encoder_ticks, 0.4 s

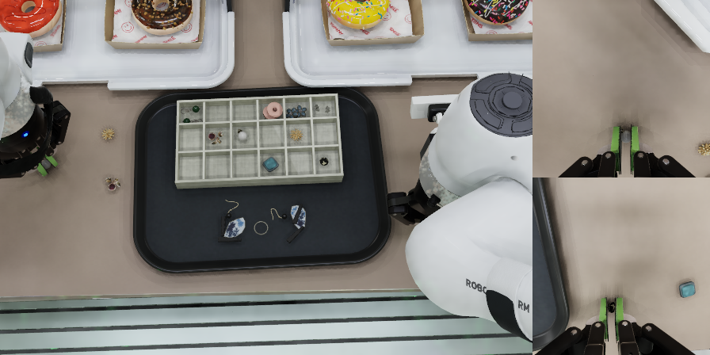R joints 17 -27 24 -167 16 142 27, 262 -211 14, -1 0 -100, -2 -100 0, 11. L joints -5 -18 -12 -159 -6 143 -54, 362 309 13, 0 0 -100, 69 -72 0, 11. Camera -3 3 866, 37 0 -93, -2 -100 -1
2244,1744,2316,145,2231,3667,2359,11,1994,1844,1912,239,1977,3669,1435,11

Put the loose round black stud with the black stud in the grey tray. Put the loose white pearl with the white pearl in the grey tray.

2244,1733,2313,148,2230,3652,2361,0,1995,1835,1912,242,1976,3656,1436,0
